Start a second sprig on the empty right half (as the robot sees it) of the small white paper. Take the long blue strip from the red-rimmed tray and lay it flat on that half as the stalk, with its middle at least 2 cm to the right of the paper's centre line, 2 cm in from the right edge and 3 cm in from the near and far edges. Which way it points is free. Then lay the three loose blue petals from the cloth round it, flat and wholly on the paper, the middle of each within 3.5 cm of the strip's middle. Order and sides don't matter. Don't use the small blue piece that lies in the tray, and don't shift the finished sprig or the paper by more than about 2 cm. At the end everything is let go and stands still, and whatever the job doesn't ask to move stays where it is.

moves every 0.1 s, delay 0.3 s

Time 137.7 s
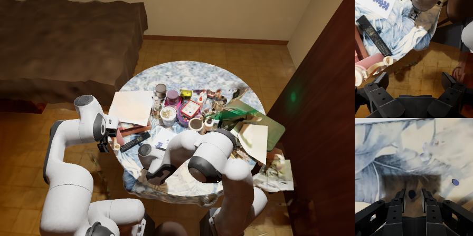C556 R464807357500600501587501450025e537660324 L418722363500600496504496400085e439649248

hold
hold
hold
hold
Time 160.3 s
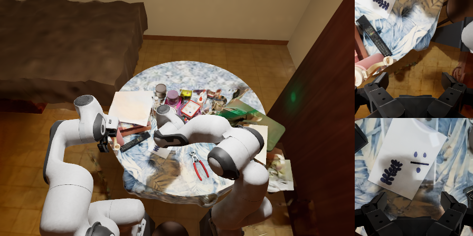C556 R488777397500600499600500500085e556652324 L418722363500600496504496400085e439649248

hold
hold
hold
hold
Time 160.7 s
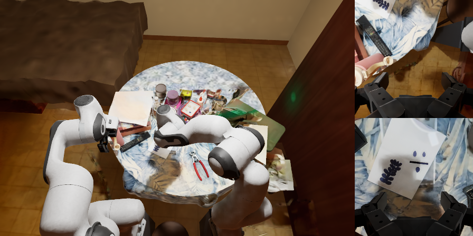C556 R488777397499600500600501500085e557652323 L418722363500600496504496400085e439649248

hold
R499505504500504499460
R499508506500509499460
R498512509500516499460
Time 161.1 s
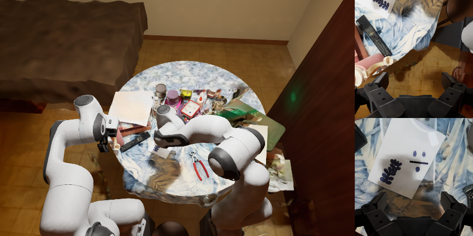C556 R488777397500600500600500500085e557652323 L418722363500600496504496400085e439649248

R497516511500521499460
R496519513500523499464
R493522515500524500474
R490522517501525500489
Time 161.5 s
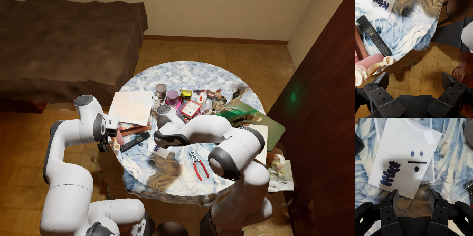C556 R488777397500600500599500486040e557652324 L418722363500600496504496400085e439649248

R487522519501525501500
R487522519501526501500
R487522519501526501500
R487522519501526500500
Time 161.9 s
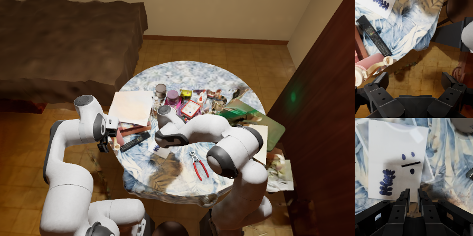C556 R489781398501600499592499460014e555654326 L418722363500600496504496400085e439649248

R487522519501525500500
R487522519501525500500
R487522519501525501500
R488523519501526501500
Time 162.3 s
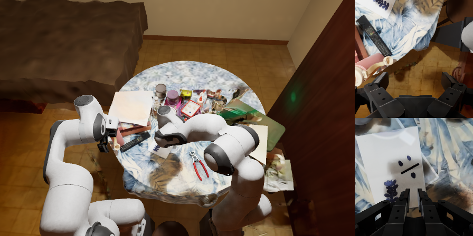C556 R488785401501600499577498437014e553656329 L418722363500600496504496400085e439649248

R488523518501526501500
R488523517501526501500
R488523515501526501500
R488523514501527501500
